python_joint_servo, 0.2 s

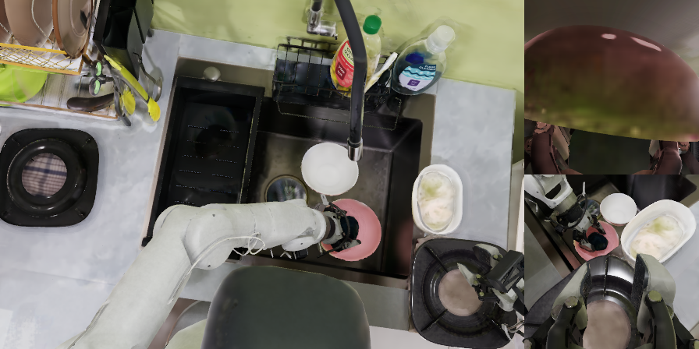R joints -1 32 -10 -116 -30 -52 -1, 289 -371 150, 53 69 -49, 79 -61 -1, 40. L joints 11 -109 58 -51 156 3 0, 360 -179 -169, 15 -58 -80, 93 36 -10, 74. Camera 161 14 1166, 23 3 -97, 14 -99 0
right.servo_j([-0.023, 0.551, -0.170, -2.030, -0.523, -0.915, -0.015])
right.gripper.move(0.040)
left.servo_j([0.196, -1.911, 1.007, -0.896, 2.722, 0.047, -0.008])
left.gripper.move(0.074)

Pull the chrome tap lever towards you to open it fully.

left.servo_j([0.196, -1.911, 1.007, -0.894, 2.721, 0.051, -0.007])
left.gripper.move(0.075)
